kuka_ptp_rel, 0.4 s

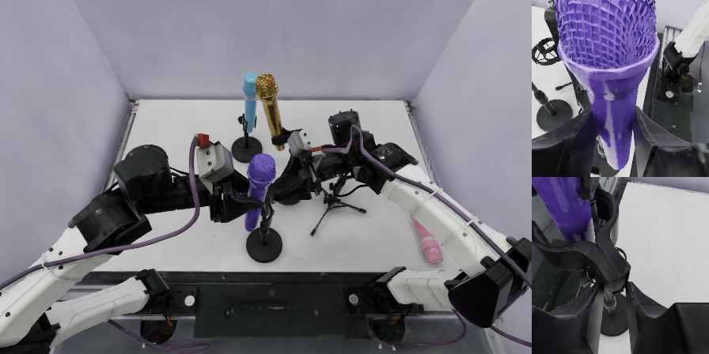R joints 32 77 71 -34 -68 -36, 184 -13 306, -24 94 -24, 97 25 0, 23. L joints -47 52 64 -22 30 0, 138 32 378, 21 -96 -16, -97 -23 8, 34. Camera -112 11 858, 52 0 -86, 0 -100 0

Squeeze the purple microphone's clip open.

R: PTP_REL {A1 0.02, A2 0.32, A3 0.37, A4 -0.50, A5 -0.29, A6 -0.23}
R: GRIP(0.0)
L: PTP_REL {A1 -0.08, A2 5.93, A3 12.53, A4 -7.29, A5 0.16, A6 0.29}
L: GRIP(0.0)
